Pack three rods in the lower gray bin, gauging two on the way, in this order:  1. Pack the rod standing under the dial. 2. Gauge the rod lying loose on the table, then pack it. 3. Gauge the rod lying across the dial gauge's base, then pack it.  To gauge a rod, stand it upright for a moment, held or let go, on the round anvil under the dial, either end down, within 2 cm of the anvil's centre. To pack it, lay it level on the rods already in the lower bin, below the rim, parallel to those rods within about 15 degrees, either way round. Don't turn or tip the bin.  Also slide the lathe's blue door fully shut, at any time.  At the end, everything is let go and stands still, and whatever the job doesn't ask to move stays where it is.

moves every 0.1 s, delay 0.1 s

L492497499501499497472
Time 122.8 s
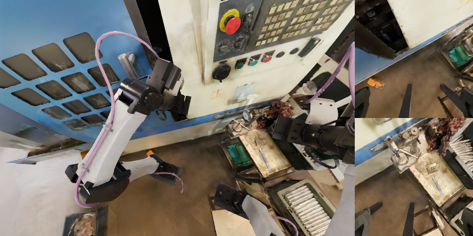C563 R577607283514589543595500469090 L481606318516588544594499466090

L485494498503498494472
L471487494508497489485
L462479489513497486500
L457472483520498483500
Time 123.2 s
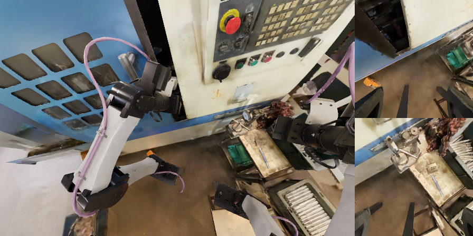C563 R577607283514589543595500469090 L474605317519586547596494471062

L459469480526500483500
L469473486529504486500
L479474495530508488500
L487474509530513491500
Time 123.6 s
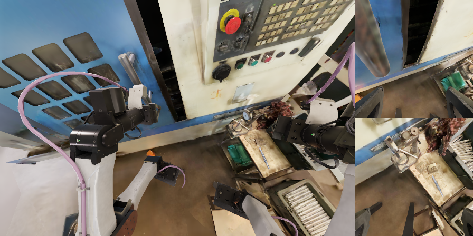C563 R577607283514589543595500469090 L456597309525568570597485481062

L489473519530516494500
L489470522531519496500
L488466521532520497500
L492470519527519498500
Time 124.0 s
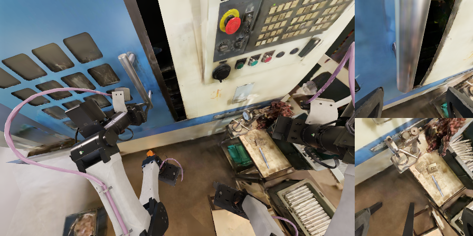C563 R577607283514589543595500469090 L446593313530547583595482476062

L498476517522518499500
L506481510515515501500
L508485504511510502500
L506489501508507502500
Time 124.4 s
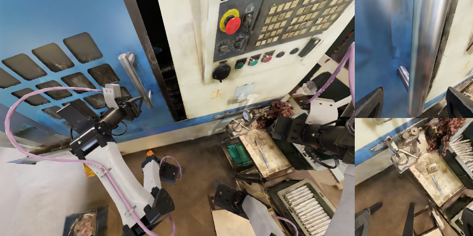C563 R577607283514589543595500469090 L442588319541533585591483463062

L505491500506505502500
L503494500505504501500
L503494499504503502500
L502496499503502501500
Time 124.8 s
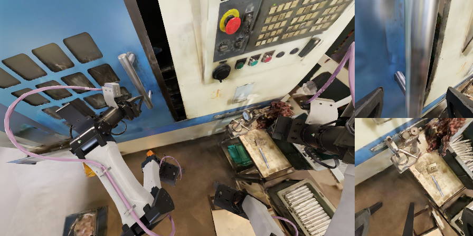C563 R577607283514589543595500469090 L443586319543530585590486459062

L501498500
hold
hold
hold
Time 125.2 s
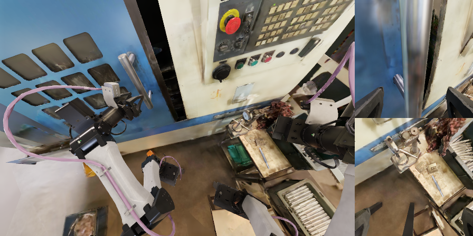C563 R577607283514589543595500469090 L444585319545528585590487457062

hold
L503503505502501499490
L506504511503503497490
L510506518505506495495
L512503523507507494500
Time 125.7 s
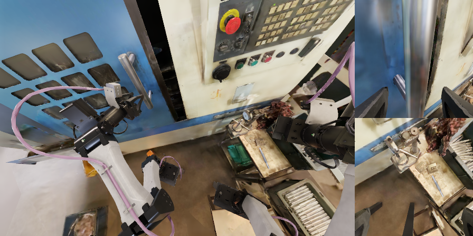C563 R577607283514589543595500469090 L444588321547526584588486455053

L510499522508506495500
L508496519508504495500
L504492513506502497500
L502492508504501498500
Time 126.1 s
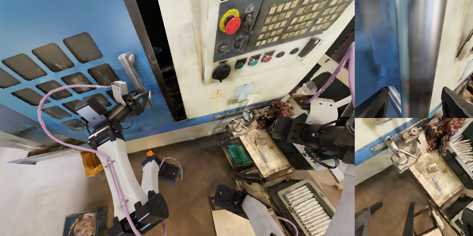C563 R577607283514589543595500469090 L448591326554519582584485448053

L500492504502500499460
L501496503501500499460
L504498503500499498466
L505498505500498499472
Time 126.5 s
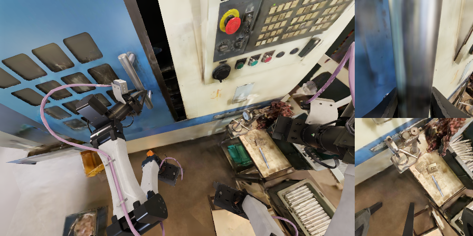C563 R577607283514589543595500469090 L448589327556517581583486446029

L512498506499498499472
L519498507499498499472
L525498508
L528498509
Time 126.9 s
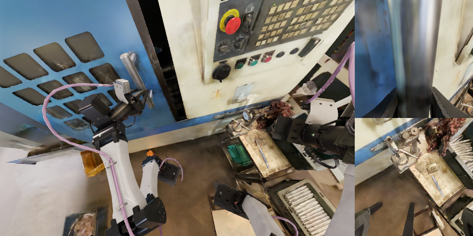C563 R577607283514589543595500469090 L451589328553517583585487448029

L529498509
L529497507
L527496506
L526496506
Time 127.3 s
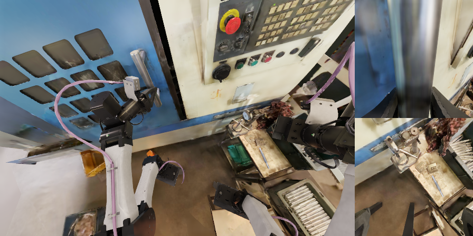C563 R577607283514589543595500469090 L460589329553518583585487449029

L523496506
L520496505
L513496504
L510496503
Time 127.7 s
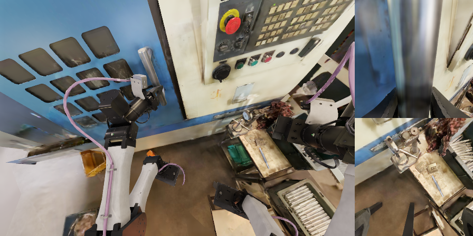C563 R577607283514589543595500469090 L465589330552518584585487450029

L510496503501503498490
L510496503501503498490
L510496503501503498490
L510496503501503498490
L510496503501503498490
L510496503501503498490
L510496503501504498490
L510496503501504498490
L510496503501504498490
L510496503501504498490
L510496503501504498490
R503507505501498501460 L504496502501504498532
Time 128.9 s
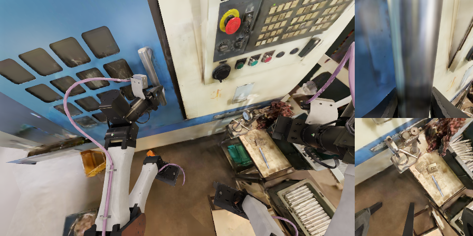C563 R577607283514589543595500469090 L465589330551518584586487451029

R505514511501495501460 L498496501501504498532
R509530520503490502476 L498496500501503498527
R513540528505485503495 L497495498
R516555534509480503500 L497493492
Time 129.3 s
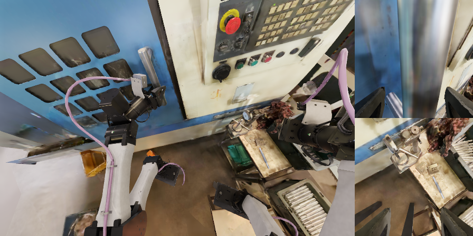C563 R578614285512590543596501472047 L465590331554519582584485448059

R518561538514475502500 L493492486
R515565536519472500500 L488491475499497501500
R514564536524470498500 L489492465495495503500
R511562536529469497500 L494494461492493506500
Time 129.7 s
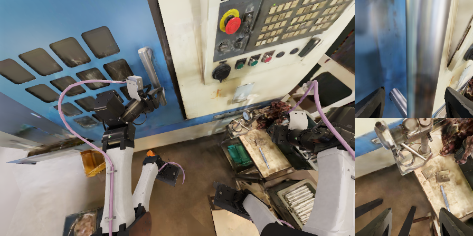C563 R583639290497588548599509490046 L461588327552518584585485450059

R510560538533469497500 L497497460489491508500
R508556539537470497500 L496505469488490507500
R505553540540471497500 L495511476487490507500
R501549539542473498500 L492516488489491505500
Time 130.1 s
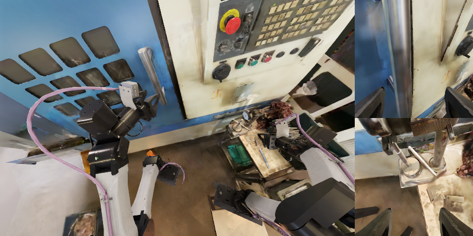C563 R585666297479575562598514516046 L462583315546523586589488455059

R497546537543475499500 L492512493492493504500
R493538530540478500500 L493507496496495503500
R490532523537481501500 L495502496498496503500
R492516516531486500500 L496499497499497502500
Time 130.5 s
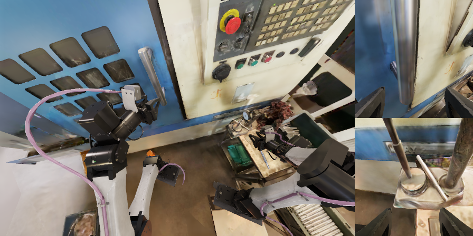C563 R582688304461553575591513539046 L461587314541531586591487461059

R496505513526489499500 L497498497
R498494509519492498500 L498497497
R500490506513495499500 L499498498
R499491503509496500500
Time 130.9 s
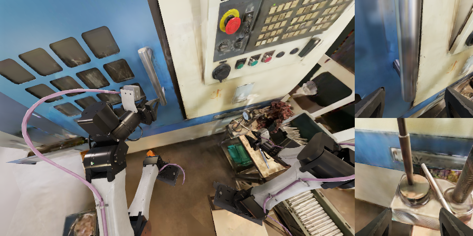C563 R581694307455538580588503548046 L460587313539532586592488463059

R498494500506497502500
R497496499504497503500
R497497499503498503500
R497499498502498503500
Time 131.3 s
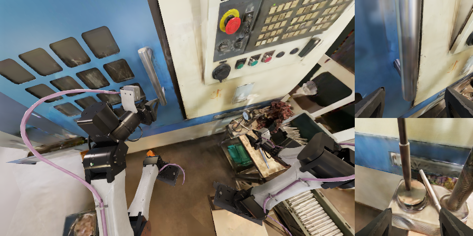C563 R581692308454535582587499550046 L460586313538532587592488464059

R497501498501499503500
R498501499
hold
hold
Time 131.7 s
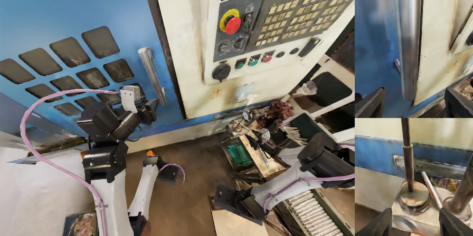C563 R580692307452532581586501551046 L460586313538532587592488463059

hold
hold
R496502506502499501490
R491504511504498503490
R487507518506497505495
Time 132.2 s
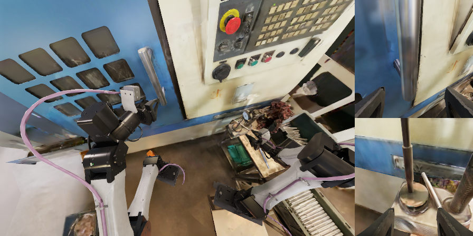C563 R581692308452531582586501551039 L460586313538532587592488463059

R483507524508495505500
R483503527509495504500
R485499528510496503500
R486495527508498502500
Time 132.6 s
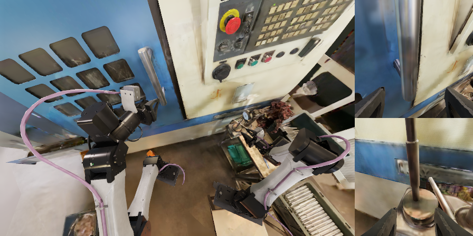C563 R575697313446524581584504554036 L460586313538532587592488463059

R486494526507499501500
R488492524505500500500
R490494522503501499500
R496496516502503498500
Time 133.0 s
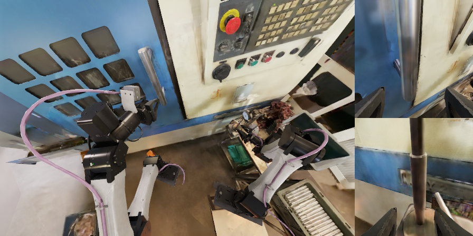C563 R569697320442517580581503558036 L460586313538532587592488463059

R500498511501504498500
R503501507500504498500
R503501505499504498500
R503502505499504498500
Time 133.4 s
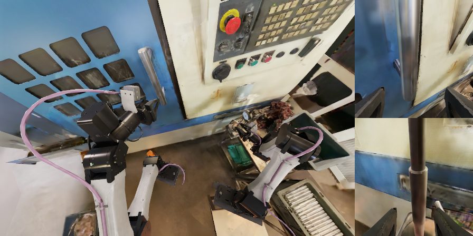C563 R568696322442516580581502558036 L460586313538532587592488463059

R502502505499504498500
R501501504
R500501502
hold
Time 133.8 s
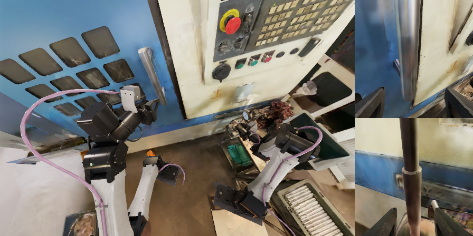C563 R569696323445517581583501556036 L460586313539532586592488463059

hold
hold
hold
hold
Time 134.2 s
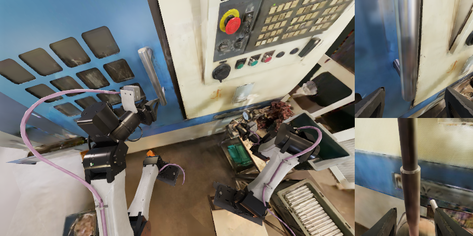C563 R569696323446518582583501555036 L460586313539532586592488463059

hold
R500499500500499501463
R500499500500499501463
R500499500500499500487
R500499500500499500488
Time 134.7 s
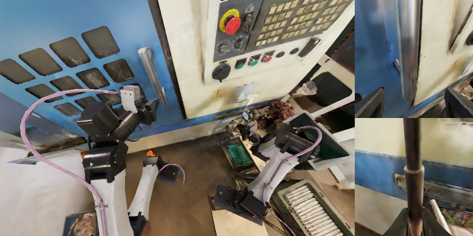C563 R569696323445518582583501555013 L460586313539532586592488463059

R500499500500499500488
hold
R497497497
R494495495
R496494487
R499492481
R507490472499502498490
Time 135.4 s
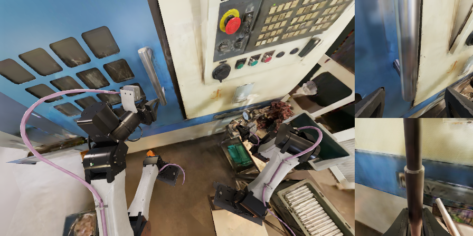C563 R567696321444518581583503556013 L460586313539532587592488463059

R515488465498503496490
R523487464496505493490
R526486466495505491490
R531486468490509491490
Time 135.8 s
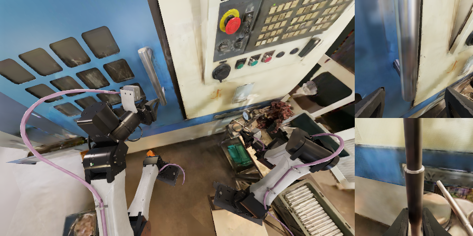C563 R572695310450525583586506550013 L460586313539532587592488463059

R535489466484514492490
R540491464477520493490
R543493463473523494490
R541495458471525495490
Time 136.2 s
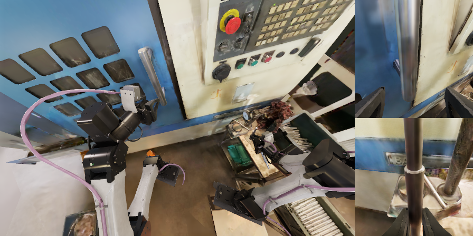C563 R585689301466540585594505535013 L460586313539532587592488463059

R539497452470527496490
R535499444469528498490
R534500439468529500490
R534501435469530502490
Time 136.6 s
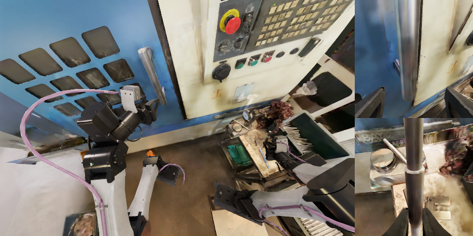C563 R598685287492564576600504507013 L460586313539532587592488463059

R533503431469531505490
R535505428471532507490
R539504428472532508490
R544503427475532508490
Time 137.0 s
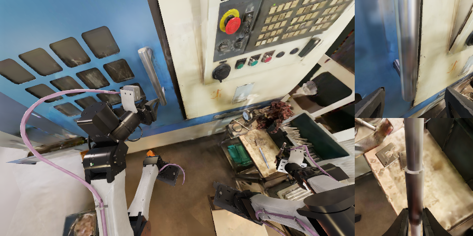C563 R609687267509584554597506475013 L460586313539532587592488463059

R546504427476532509490
R543510425479532512490
R537518424480532515490
R529520422482531516490
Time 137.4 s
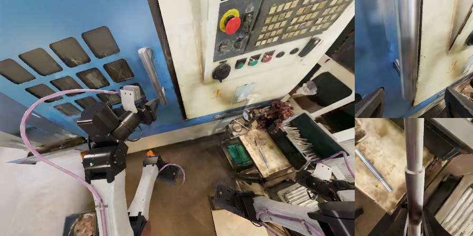C563 R625688246516594531582505443013 L460586313539532587592488463059

R525519420482530516490
R517517420483529516490
R512516419484528516490
R503514428486524515490
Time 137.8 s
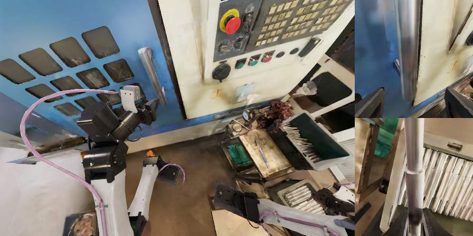C563 R636694222509599512560504420013 L460586313539532587592488463059

R497512436488521514490
R493509453490515511490
R492506465492511509490
R493503480494507507490
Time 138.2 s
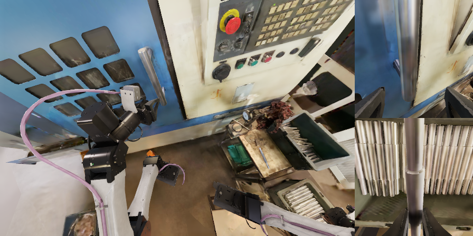C563 R638699203499600501542501409013 L460586313539532587592488463059

R495501488496504505490
R496499492497503503490
R497499493498502502490
R498499493498502502490
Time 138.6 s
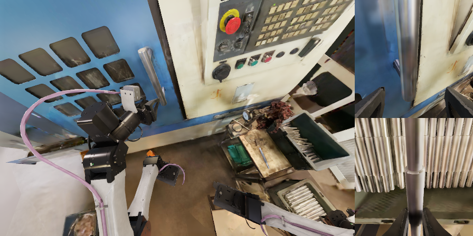C563 R637699201496600500539501408013 L460586313539532587592488463059

R498499493498502502490
R499500494
R499500495
R499501498
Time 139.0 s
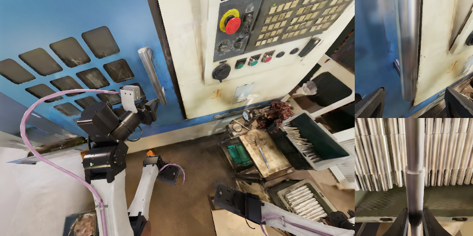C563 R637699200495600499538501407013 L460586313539532587592488463059

hold
hold
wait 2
R500509500499499502490
R499518499498499505490
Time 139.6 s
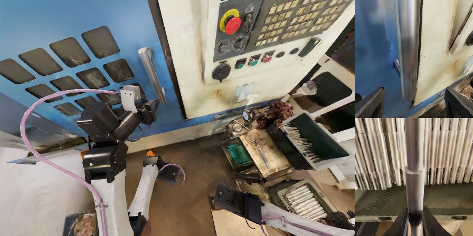C563 R636699199494600498537500407013 L460586313539532587592488463059

R498532498497498508490
R495540498496498510490
R495541498496498508490
R496539500497498505490
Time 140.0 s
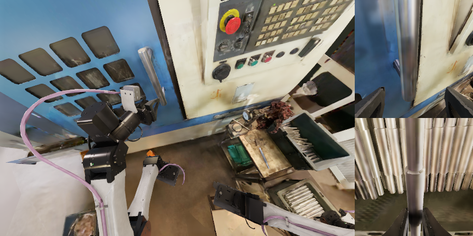C563 R636710198486599496537501407013 L460586313539532587592488463059

R500530502498498501490
R504525502
R507518502499498497490
R507515502499498497490
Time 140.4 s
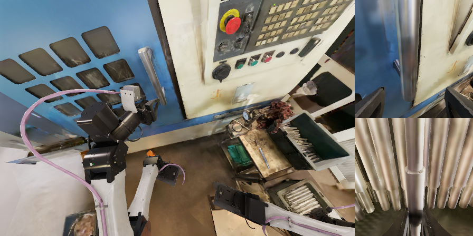C563 R633721197481598494538502407013 L460586313539532587592488463059

R506509503
R504505503
R503504503
R502504504
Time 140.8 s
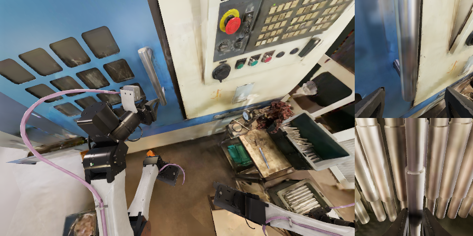C563 R634723197483598494538501407013 L460586313539532587592488463059

R502504504
R502504504
R501504503
R500504503
R500504503
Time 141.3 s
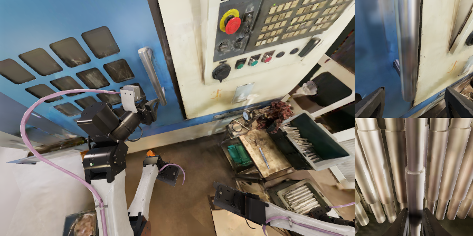C563 R635723197483598493538500408013 L460586313539532587592488463059

R500503502
R499503502
R499503501
R499503501
R498503501
R497503501
R497503502
R497503501
R497503501501500501514
R497503501501500501513
